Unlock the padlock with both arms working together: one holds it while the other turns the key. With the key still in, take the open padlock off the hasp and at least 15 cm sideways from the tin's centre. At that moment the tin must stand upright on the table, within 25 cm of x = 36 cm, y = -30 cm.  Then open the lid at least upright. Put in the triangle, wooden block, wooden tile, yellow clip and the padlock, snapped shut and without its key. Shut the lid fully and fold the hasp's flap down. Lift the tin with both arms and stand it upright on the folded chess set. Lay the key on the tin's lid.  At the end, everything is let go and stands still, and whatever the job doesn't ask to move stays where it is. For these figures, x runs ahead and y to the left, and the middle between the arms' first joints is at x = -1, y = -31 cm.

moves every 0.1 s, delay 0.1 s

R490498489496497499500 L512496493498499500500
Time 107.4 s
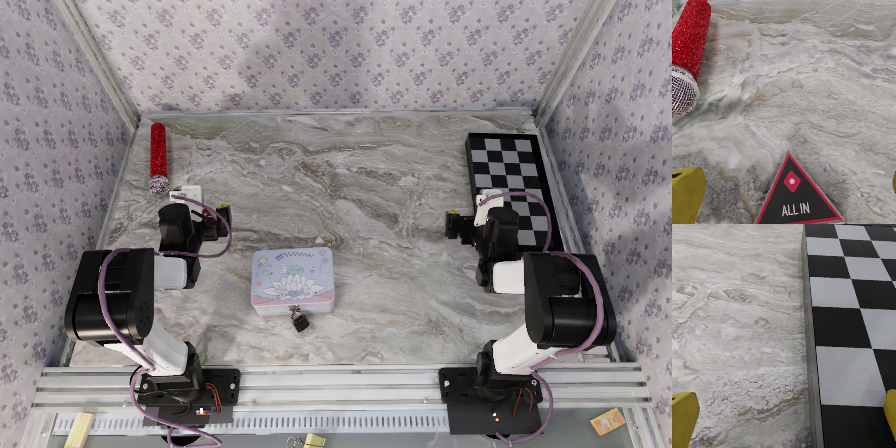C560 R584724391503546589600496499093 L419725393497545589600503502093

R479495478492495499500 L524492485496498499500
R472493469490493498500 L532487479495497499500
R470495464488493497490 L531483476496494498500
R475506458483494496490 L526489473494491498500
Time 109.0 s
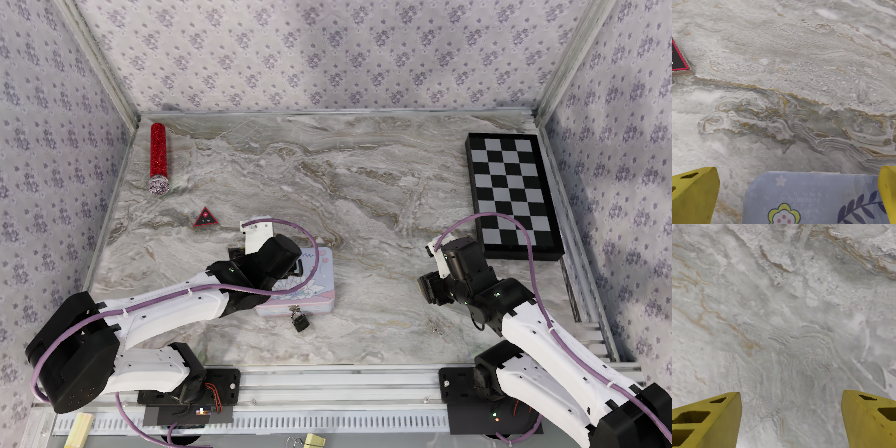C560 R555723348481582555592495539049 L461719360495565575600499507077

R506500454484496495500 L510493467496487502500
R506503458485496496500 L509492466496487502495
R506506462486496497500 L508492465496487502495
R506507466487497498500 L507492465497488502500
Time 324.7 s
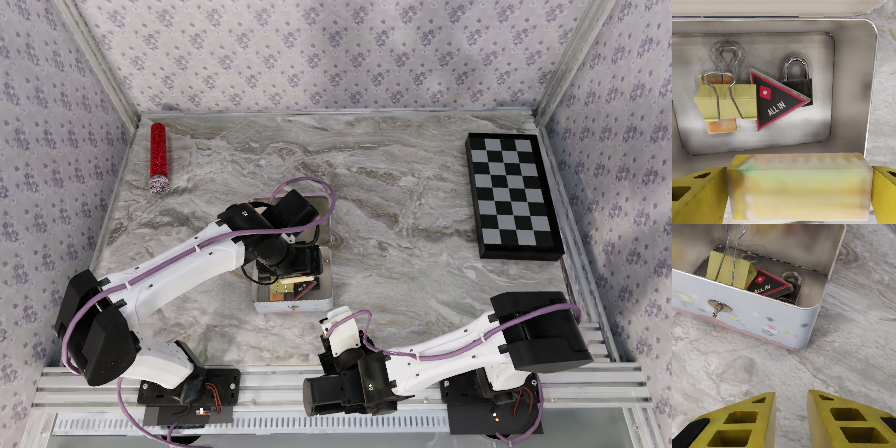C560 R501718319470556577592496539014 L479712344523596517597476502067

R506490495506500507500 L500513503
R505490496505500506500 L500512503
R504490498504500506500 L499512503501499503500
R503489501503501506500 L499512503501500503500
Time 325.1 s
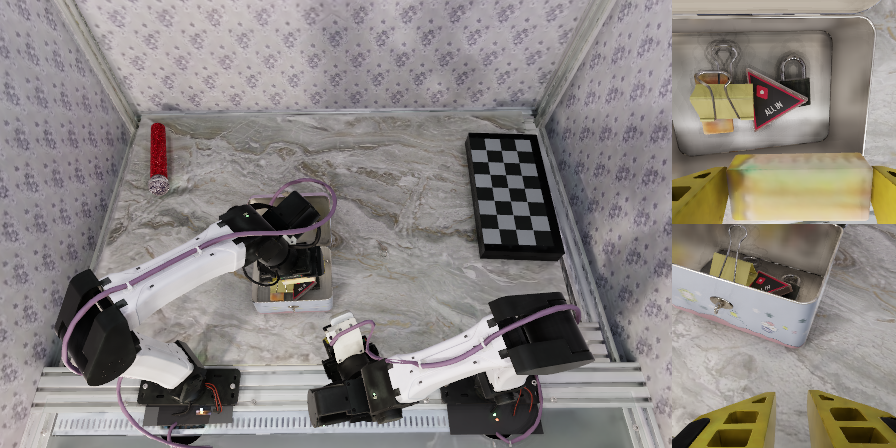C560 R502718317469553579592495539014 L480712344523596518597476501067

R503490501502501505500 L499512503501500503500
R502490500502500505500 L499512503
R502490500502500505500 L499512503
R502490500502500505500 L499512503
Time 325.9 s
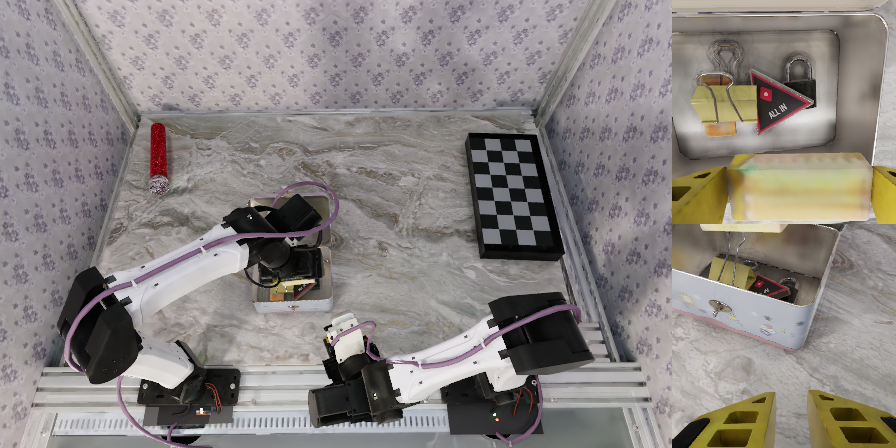C560 R502718317469552580592495539014 L480714344522596518598478501067

R502491500501500505500 L500504502
R501492499501500504500 L499504501
R500495499 L499504501
R500497499 L499504501
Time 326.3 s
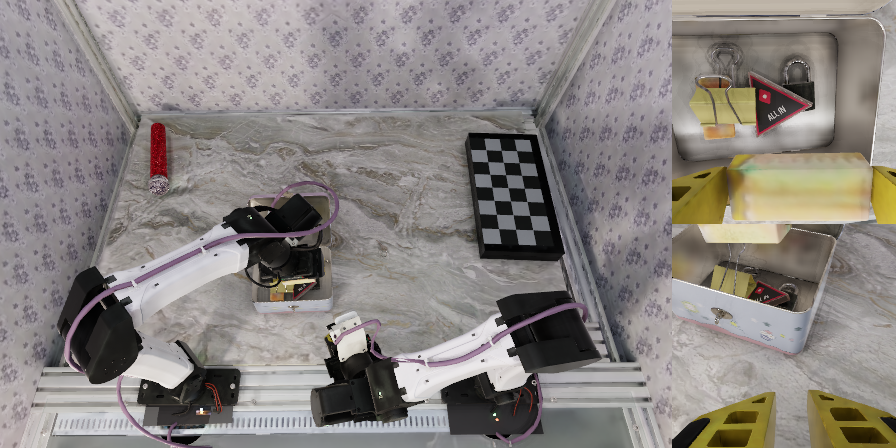C560 R502716318467550580592498539014 L480714344522596518597478501067

R500498499 L499504501
R500498499 L499504501
R500498499 L499503500
R500498499 L499502500
R500498499
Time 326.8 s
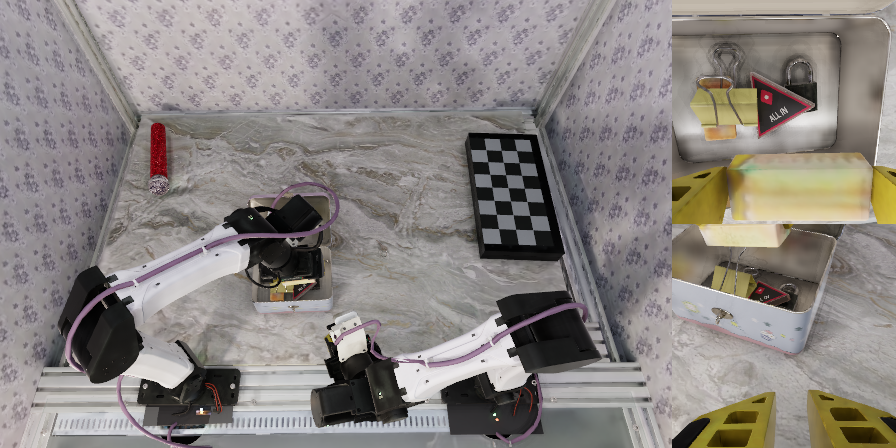C560 R502716317467550580592498539014 L480715345521596518598478501067

R500498500
hold
hold
L502512501
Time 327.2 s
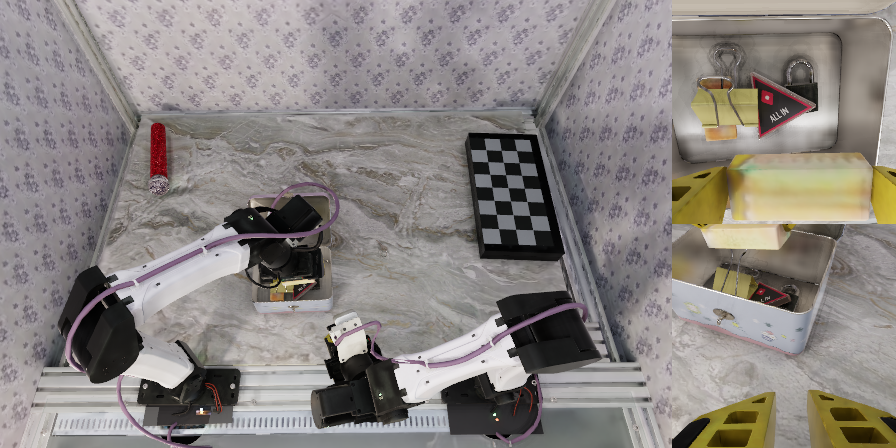C560 R502716317467550580592498539014 L479715345521596518598478501067

L504524503500499500500
L504532503
L505532504
L506526505502498497500
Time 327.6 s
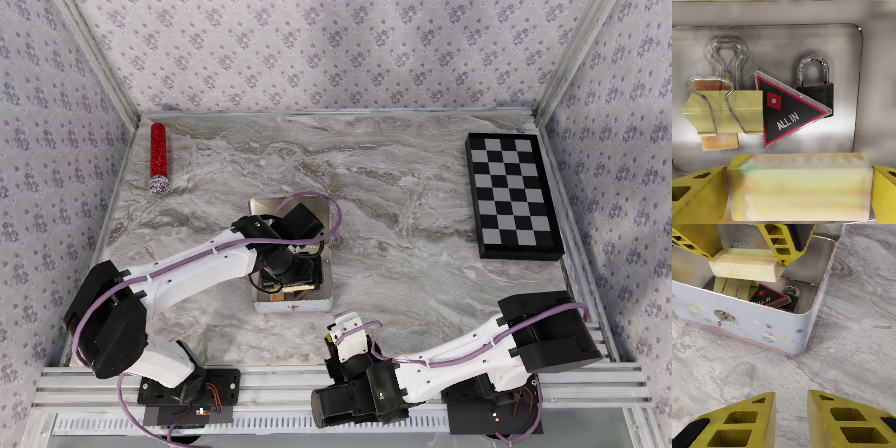C560 R502716317467550580592499539014 L479723344519597517598481502067

L507523506502498497500
L507513506502499497500
L507505505502499497500
L506499504502499497514
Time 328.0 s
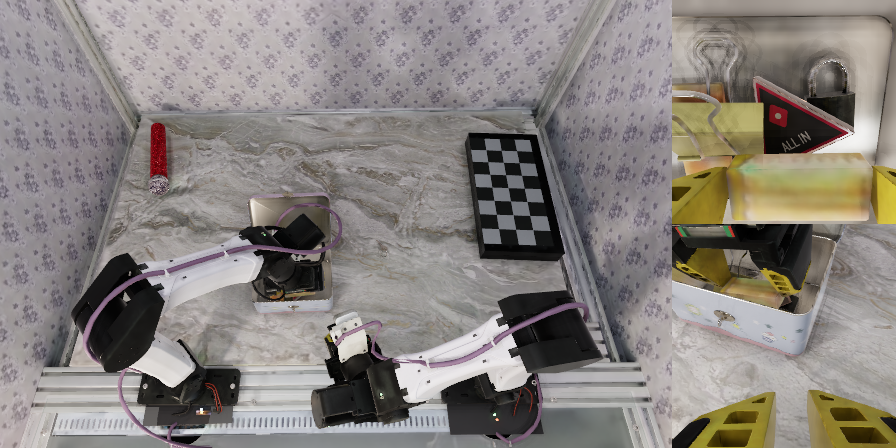C560 R502716317467550580592499539014 L479731344519597517598480502067

L504498502501499498508
L502499501
hold
hold
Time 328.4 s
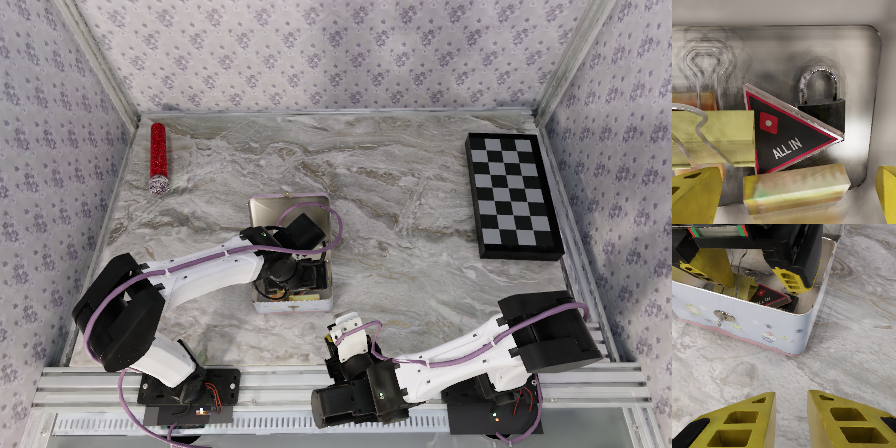C560 R502716317467550580592499539014 L480731345520596518598479502076

hold
hold
hold
hold
L498482500501501499500
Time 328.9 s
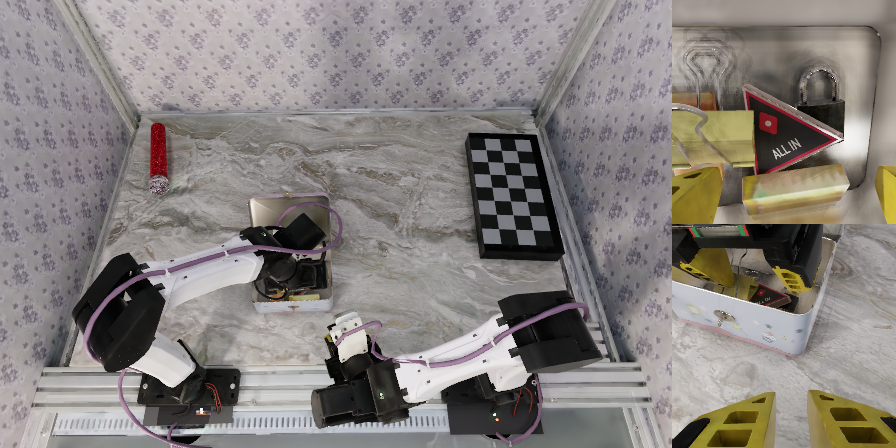C560 R502716317467550580592499539014 L480731345520596518598479503076

L496465500
L489453502504505498500
L484445504507509495500
L472454504509514495500
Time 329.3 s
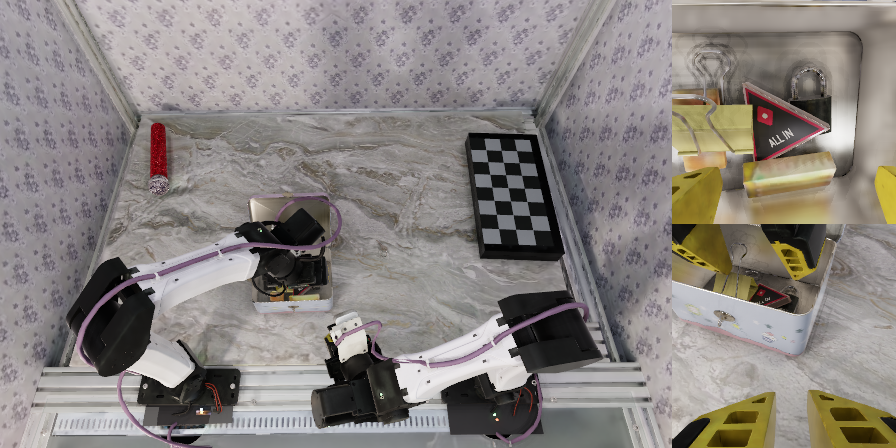C560 R502716317467550580592499539014 L480724346523595521597477501076

L464464504509518495500
L462474503510522494494
L462483500510526494494
L465487499511529494488
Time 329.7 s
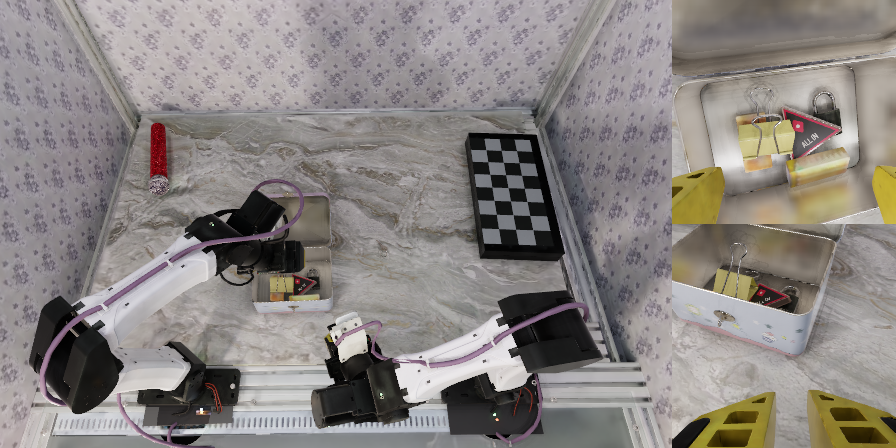C560 R502716317467550580592499539014 L468713351530591530595472489072

L471486501512532493488
L476485503513533491488
L480485504514534490488
L485484505515535489488
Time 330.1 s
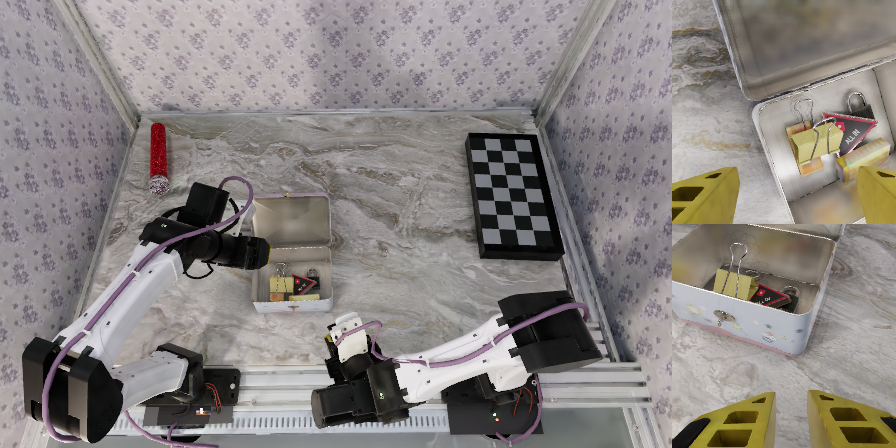C560 R502716317467550580592499539014 L456710354538587532591470471057

L489483506516535489488
L494481510516535488488
L496476516518535487488
L499470522521534486488
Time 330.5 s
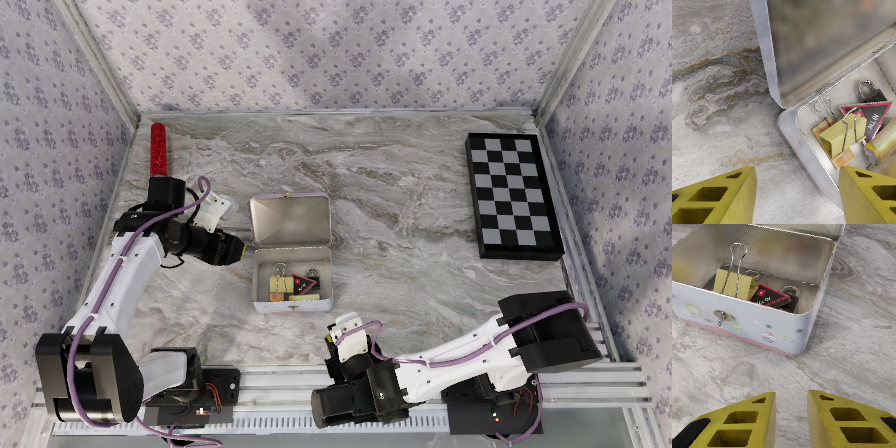C560 R502716317467550580592499539014 L447709360553580529578468446037

L501469524522532486488
L504470525521531485488
L505470526520530485488
L507471529520529484488
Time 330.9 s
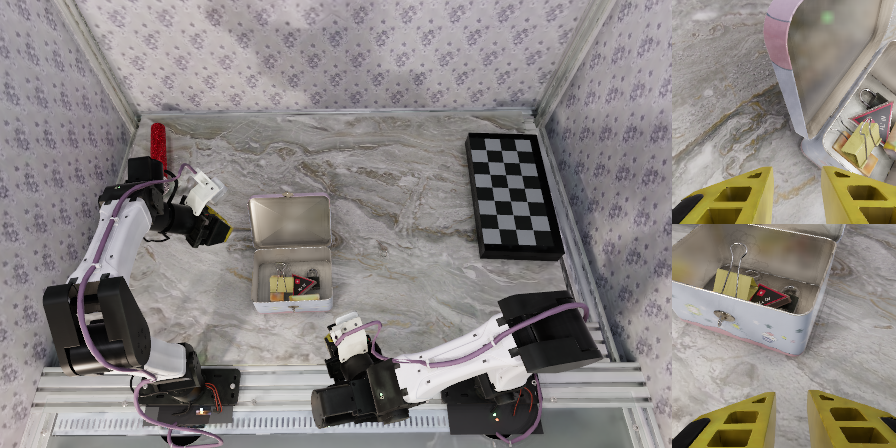C560 R502716317467550580592499539014 L444705370566571525558473423019

L508472529519528484490
L510480528518526484492
L510487527517524484495
L510500523515521484500
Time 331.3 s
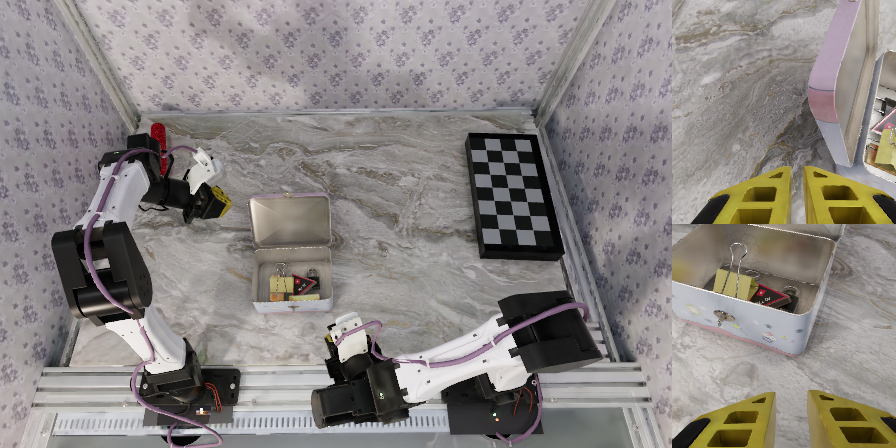C560 R502716317467550580592499539014 L445703383577562516533482407002

L511509522513519484500
L510507516511515486500
L514508515510513486500
L517509515510511487500
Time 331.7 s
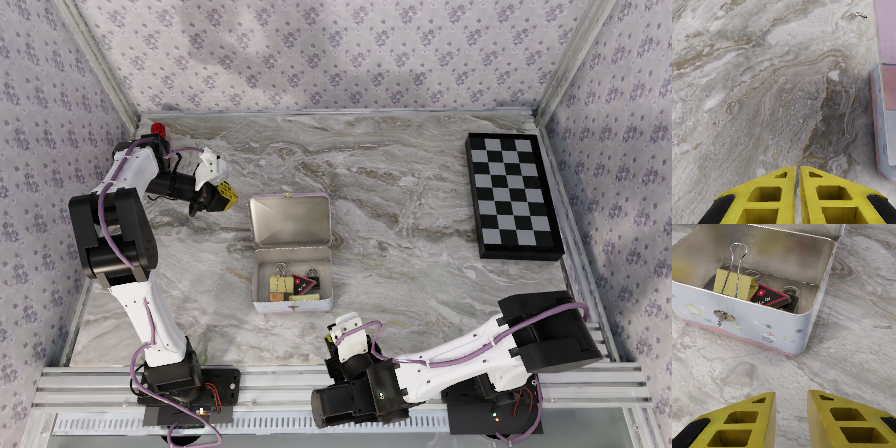C560 R502716317467550580592499539014 L446712390583555507516489402000

L518507514508509487500
L528506513507508488500
L533501514508506489500
L535497515508505489500
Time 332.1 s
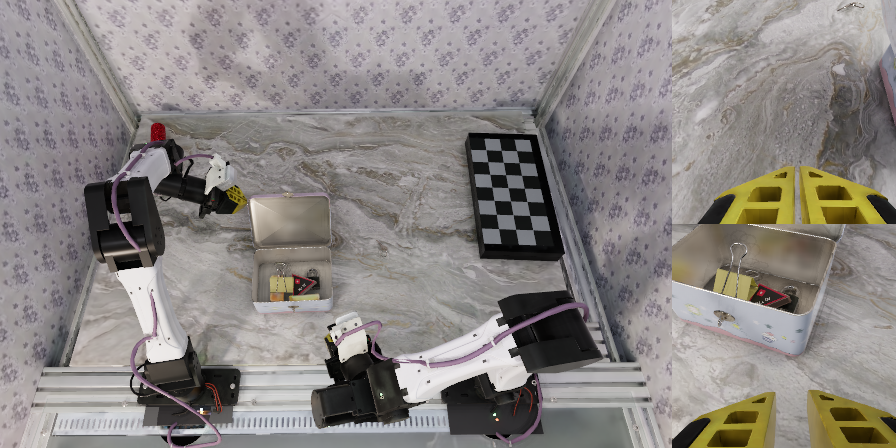C560 R502716317467550580592499539014 L451719393586552501506493400000

L525494511505503490500
L521494507501500490500
L519493505499499490500
L521492503499499490500
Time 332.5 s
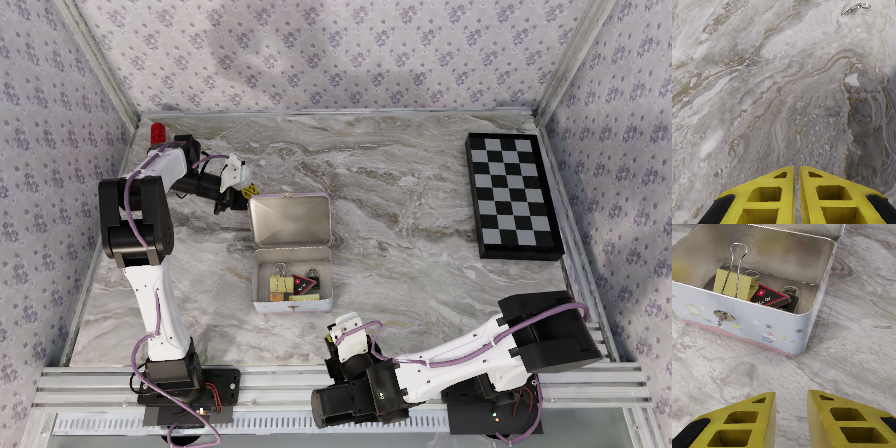C560 R502716317467550580592499539014 L458721397586551501501500400000

L522491500498500491500
L519490499498500491500
L514488500498499491500
L512487499498499491500
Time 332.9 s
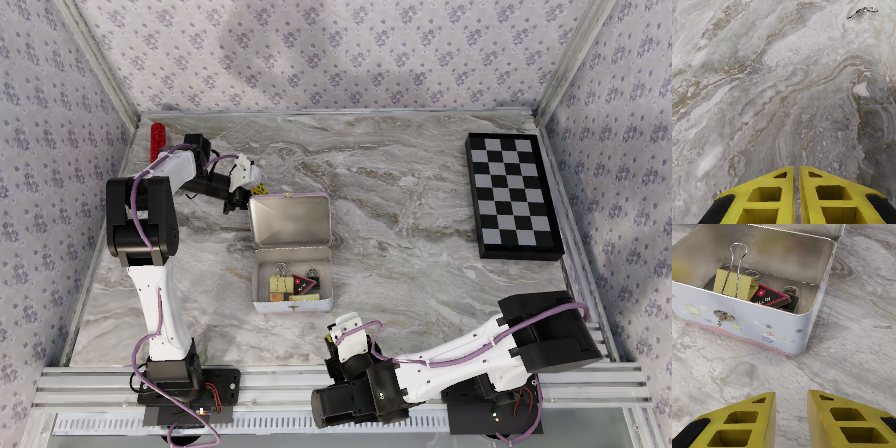C560 R502716317467550580592499539014 L462722398586550501501500400000

L513486498498500491500
L515485497499500491500
L516485496499501491500
L513485496499501491500
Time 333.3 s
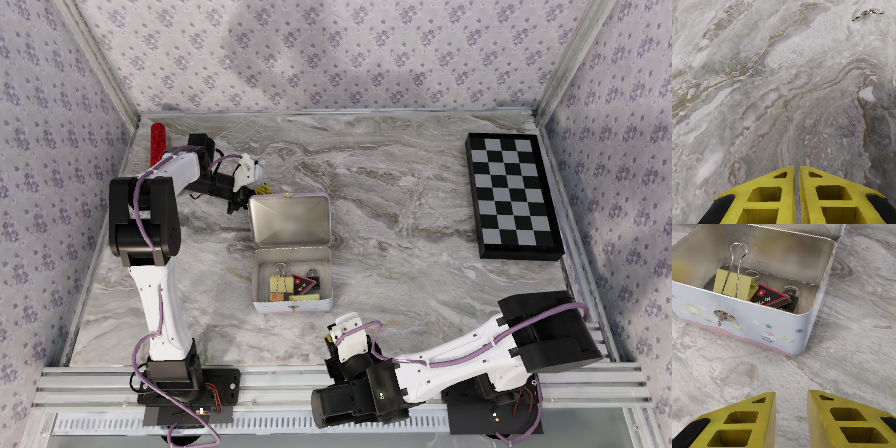C560 R502716317467550580592499539014 L464723398586550502502500400000

L509482497500501491500
L507482497500500491500
L506482497500500491500
L506482496499501492500
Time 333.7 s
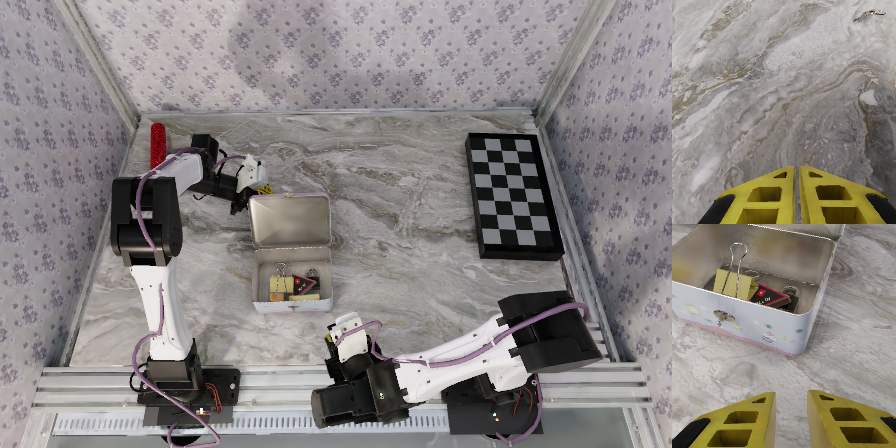C560 R502716317467550580592499539014 L466724398587550502503499400000

L506480496500501492500
L506480496500501492500
L506480496500501492500
L506480496500501492500
L506480496500501492500
L506480496500501492500
L506481496500501492500
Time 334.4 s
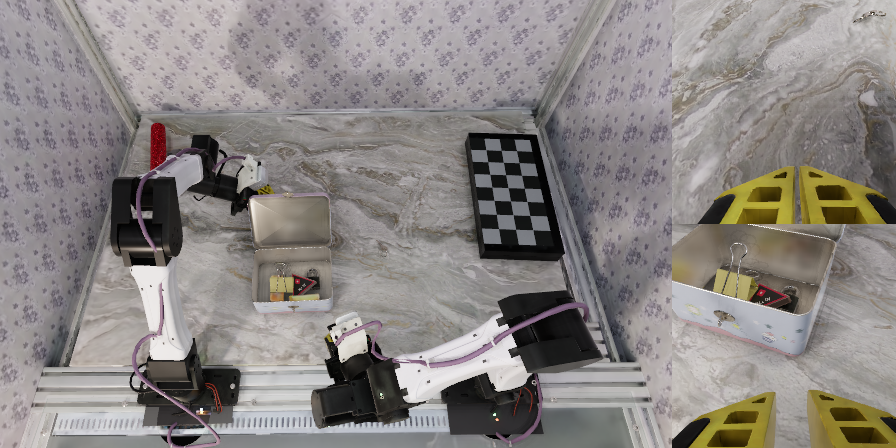C560 R502716317467549580592499539014 L466724398587549502503499400000

L505483496500501493500
L503487497499501495500
L502492497499501497500
L501493497
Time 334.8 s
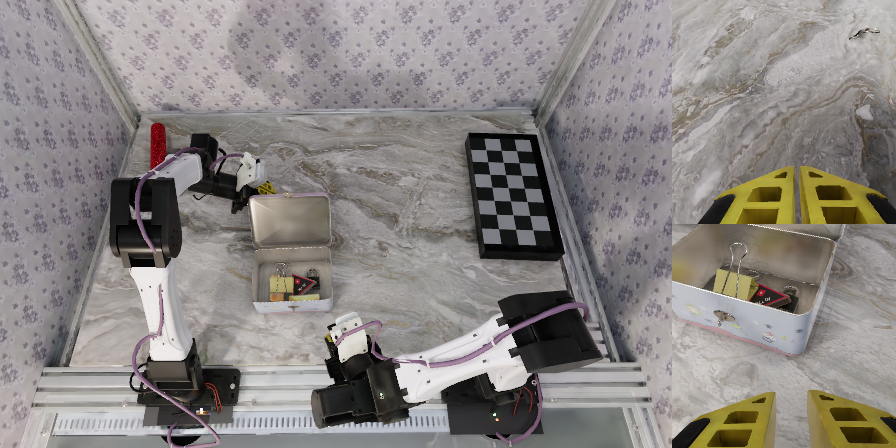C560 R502716317467549580592499539014 L467721398589545502502499400000

L501493498
L501493499
L501493499
L501493499
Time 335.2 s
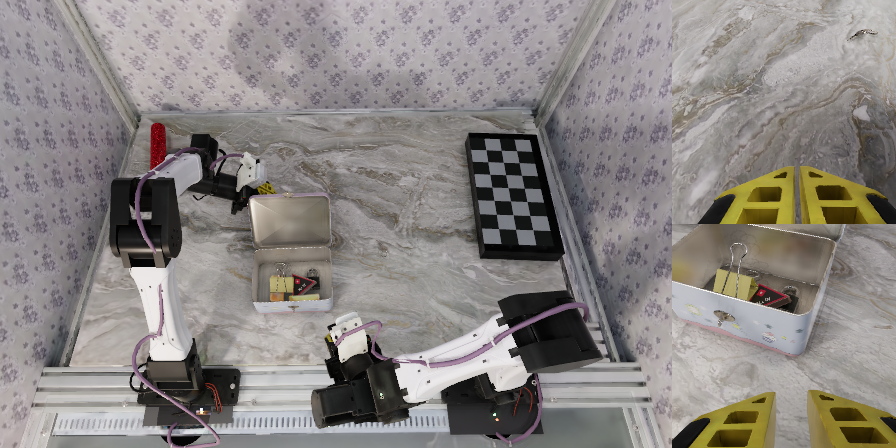C560 R502716317467549580592499539014 L467721398589545501502499400000

L501493499
L501493499
L501493499
L501494500
L501494501
L500495502
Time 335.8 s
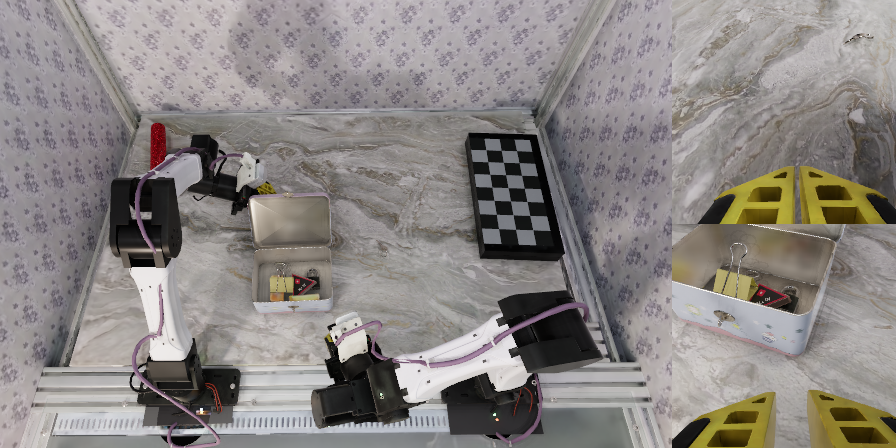C560 R502716317467549580592499539014 L467720397590544500502497400000

L500495502
L500495502
L500496503
R486503501504506501500 L500486498
R472506502507513501500 L501477492
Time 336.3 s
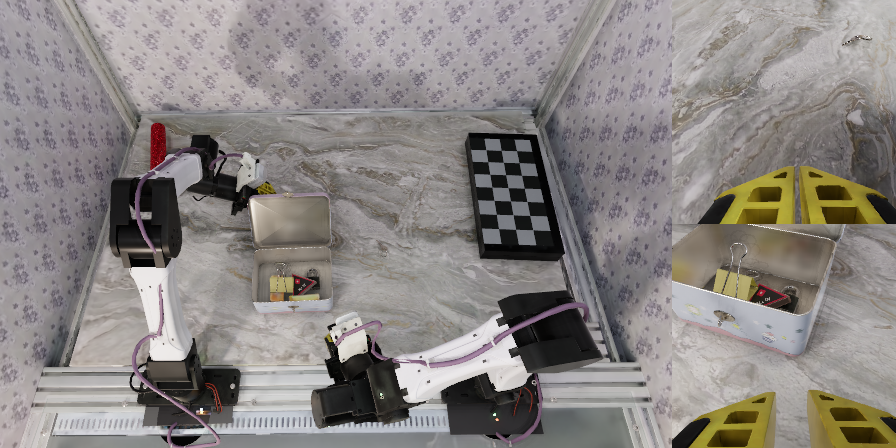C560 R502716317467549580592499538014 L467720397590544500502496400000

R470507502507513501500 L501477492
R470508504508516501500 L501476486
R474506507510518501500 L501481481
R478505506509515500500 L501490481
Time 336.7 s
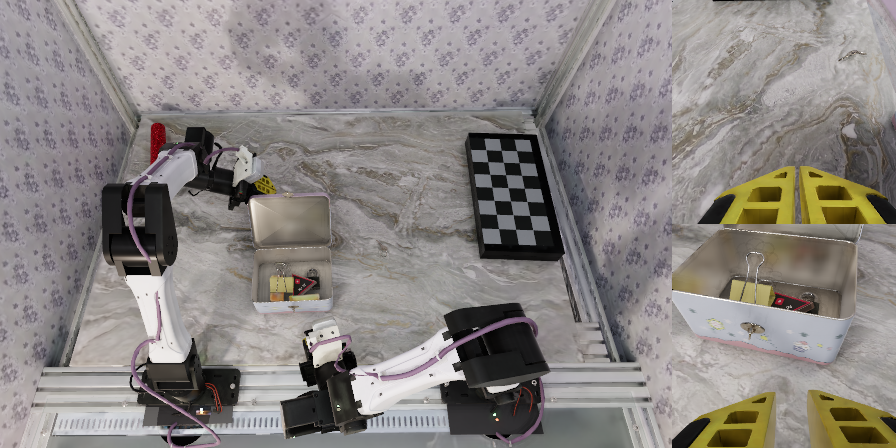C560 R490718316475544586596501527014 L467711395590544502502501400000

R486507509509515498500 L502490476497500500500
R493505510509515496500 L502489472497500500500
R490504509508513496500 L503487466496500500500
R496506508508511495500 L503485464497500500500
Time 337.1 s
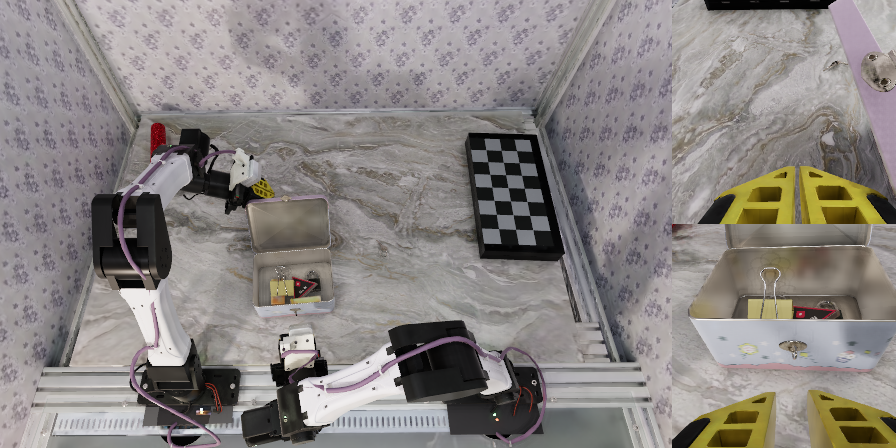C560 R481719316485538591599505514014 L467706388590544503502502400000

R507504508506507493500 L503488461496500500500
R509503508505505493500 L503492457495500500500
R510502507504503493500 L503497455495500500500
R507503506503502493500 L504501453495500500500
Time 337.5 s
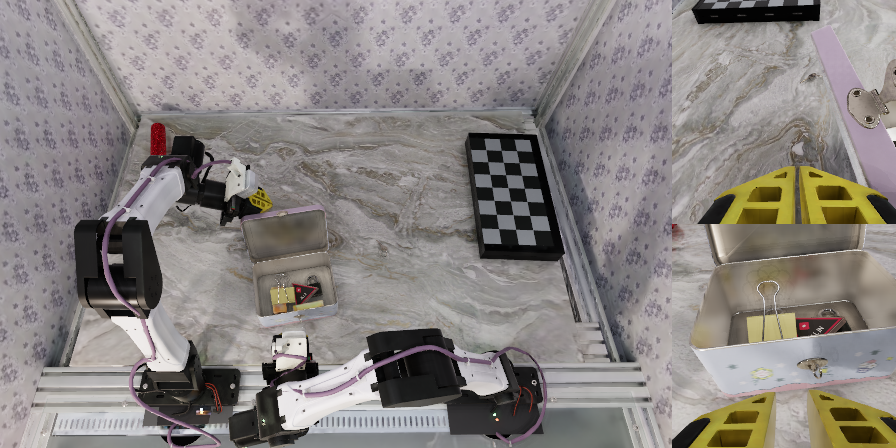C560 R479720317491535593600506508014 L468699377590543503502504400000

R506504505503502493500 L503504465495499500500
R506504505503502493500 L503510467495499500500
R505504505503502493500 L502515466496499500500
R505505505502501493500 L502515471496499500500
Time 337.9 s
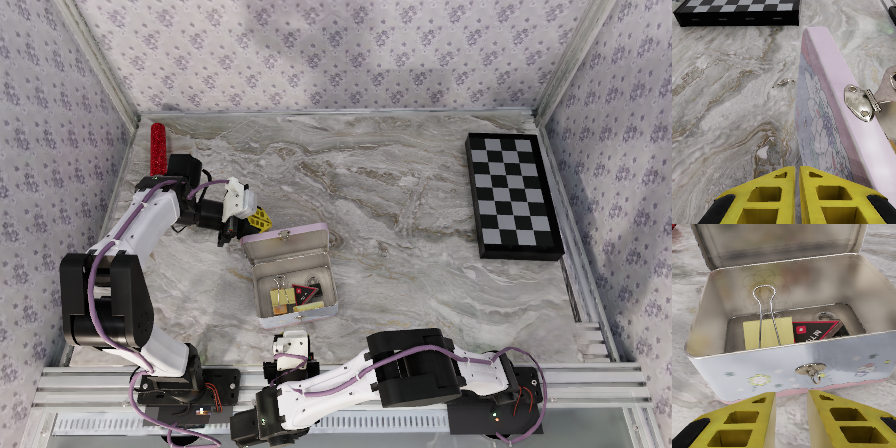C560 R480719317491535593600506507014 L469698364590543502502501400000

R504505504502501493500 L502518472
R505506505502501492500 L502523473
R505506505502501492500 L502524477
R505506505502501493500 L502526480
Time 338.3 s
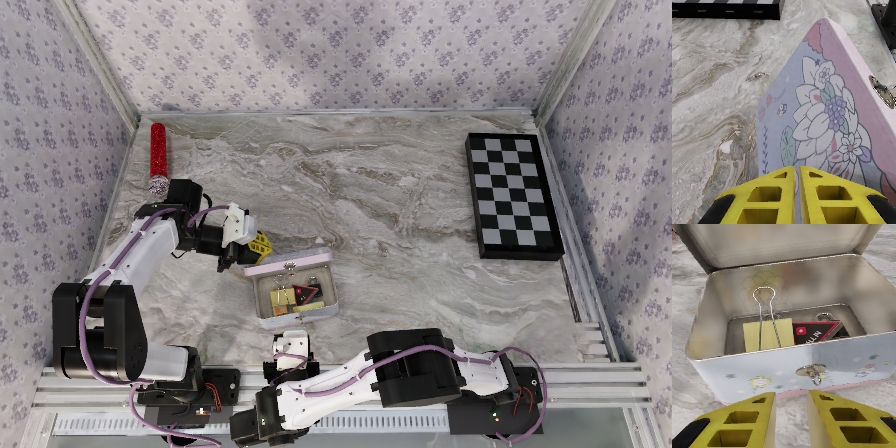C560 R480719317491535593600506507014 L469703352590543501502498400000

R505506505502501493500 L502526486
R505506504502501493500 L501527487
R505506504502501493500 L501525491
R505506504502501492500 L501522495
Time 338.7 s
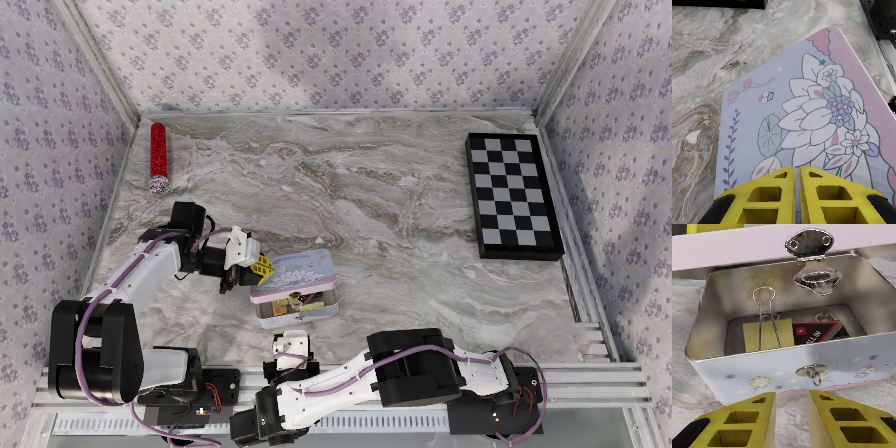C560 R480719317491535593600506507014 L470710345590543500502496400000

R505506504502501492500 L501521497
R505506504502501493500 L500518498
R505506504502501493500 L500513501
R505506504502501492500 L500512501
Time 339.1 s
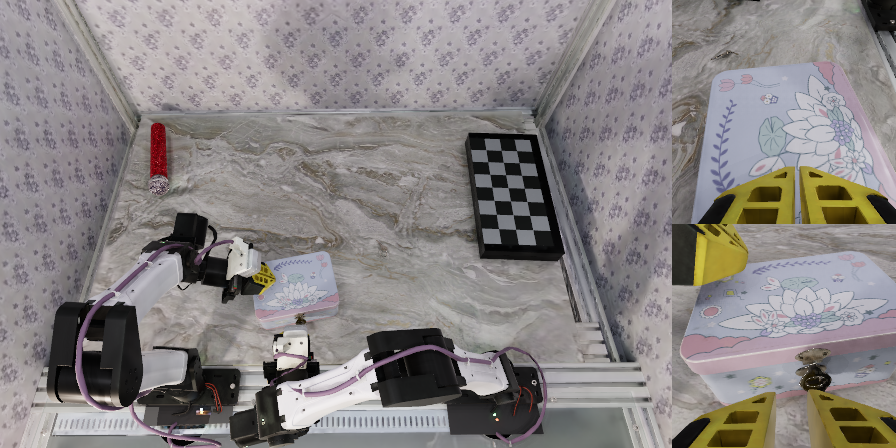C560 R480719317491535593600506507014 L470715342590543500502497400000

R505506504502501492500 L500512500
R505506504502501493500 L500515499
R505506504502501493500 L500515499
R505506504502501492500 L500515499
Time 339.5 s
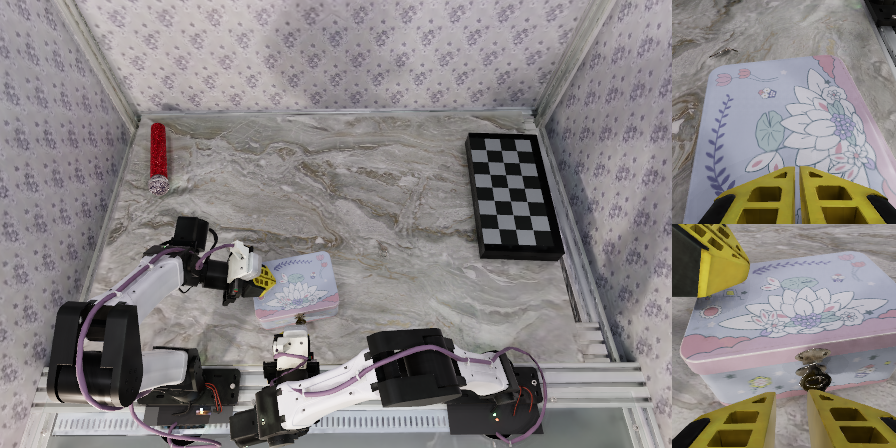C560 R480719317491535593600506507014 L470717342590543501502498400000

R505506504502501492500 L500513500
R505506504502501493500 L500511500
R505506504502501493500 L500509501
R505506504502501492500 L500509501
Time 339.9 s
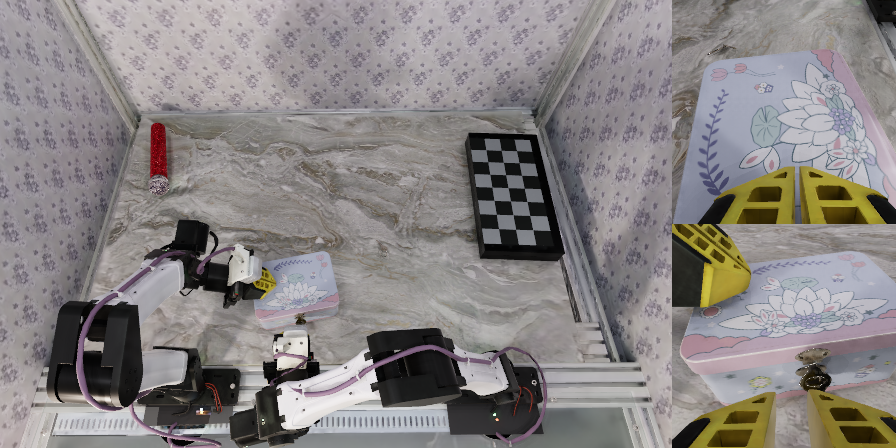C560 R480719317491535593600506507014 L470718341590543501502499400000

R505506504502501492500 L500509500
R505506504502501493500 L500509500
R505506504502501493500 L500509500
R505506504502501492500 L500509500
R505506504502501492500 L500509499
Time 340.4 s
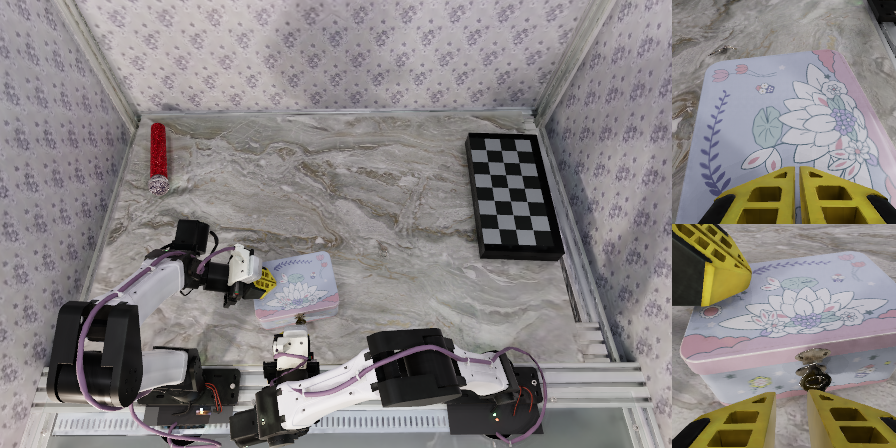C560 R480719317491535593600506507014 L470718341591542501502499400000

R505506504502501493500 L499508500
R505506504502501493500 L499507500
R505506504502501492500 L499507501
R505506504502501492500 L499507501
R505506504502501492500 L499507500
R505506504502501493500 L499507501
R505506504502501493500 L499507500
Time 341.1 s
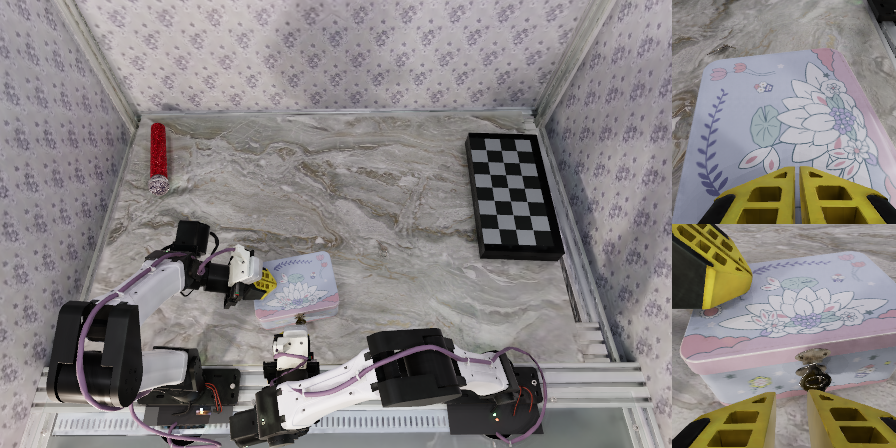C560 R480719317491535593600506507014 L470718341591542501502499400000

R504505504502501493500 L499507501
R504504504502501493500 L499507501
R504504504502501494500 L499507501
R504504504502501494500 L499507500
